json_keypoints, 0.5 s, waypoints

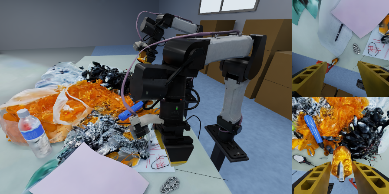R 331 -176 298, 47 -13 -87, 38 -86 33, 47. L 337 419 215, 10 34 -93, 6 -94 -34, 71. Camera 421 641 503, -11 -87 -49, -99 13 -1
{"right": {"points": [273.8, -160.9, 403.0, 317.8, -147.3, 287.3, 343.2, -204.7, 309.3]}, "left": {"points": [325.7, 377.8, 326.7, 340.1, 376.3, 199.2, 334.7, 461.9, 230.2]}}

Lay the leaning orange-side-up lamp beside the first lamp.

{"right": {"points": [232.9, -162.3, 461.3, 303.1, -146.6, 361.3, 310.8, -200.2, 373.7]}, "left": {"points": [335.6, 318.9, 364.4, 386.1, 323.2, 247.1, 357.0, 402.7, 270.3]}}
